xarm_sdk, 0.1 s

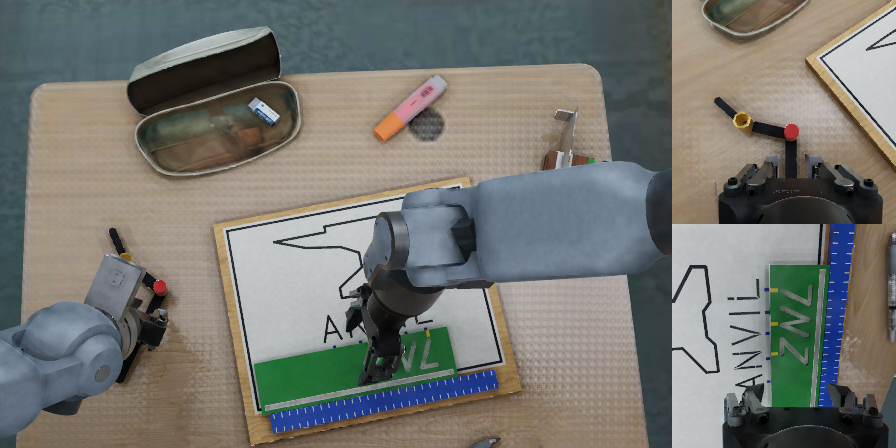R 314 17 65, -24 27 -93, -97 -16 20, 70. L 388 276 42, 33 -10 -94, -44 -89 -6, 29. Camera 110 50 1324, 28 -1 -96, -4 -100 0
right.set_servo_cartesian([314.0, 17.2, 65.3, 167.6, 17.6, -84.6])
right.set_gripper_position(575)
left.set_servo_cartesian([388.2, 275.5, 41.6, -176.1, -19.9, -27.6])
left.set_gripper_position(241)

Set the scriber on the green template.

right.set_servo_cartesian([313.9, 17.2, 65.2, 167.6, 17.6, -84.5])
right.set_gripper_position(577)
left.set_servo_cartesian([391.2, 276.5, 31.5, -176.1, -19.8, -27.6])
left.set_gripper_position(247)
